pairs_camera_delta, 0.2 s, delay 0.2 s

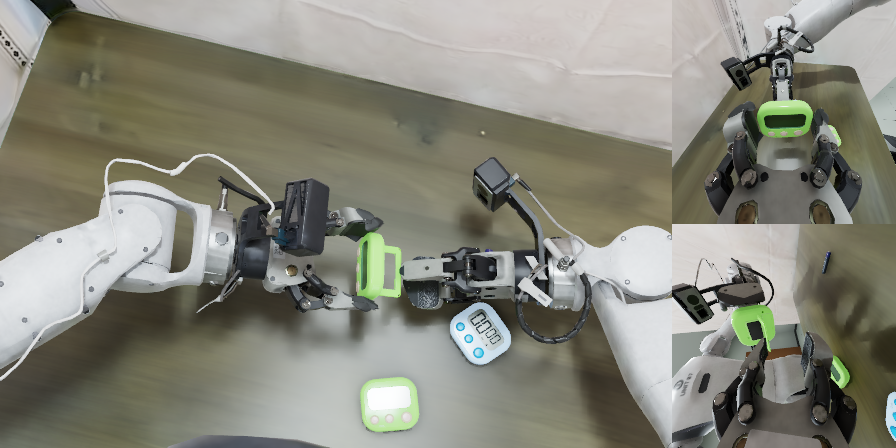R 82 58 928, -99 1 14, 14 28 95, 48. L 38 44 882, 98 12 18, -7 96 -28, 73. Camera 1044, 0 -28 -96

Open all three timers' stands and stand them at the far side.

R: position x=-3 y=+3 z=+5 rotation rx=-0.2 ry=+0.0 rz=-0.3 grip=-1 | L: rotation rx=+0.0 ry=+0.1 rz=+0.0 grip=-41
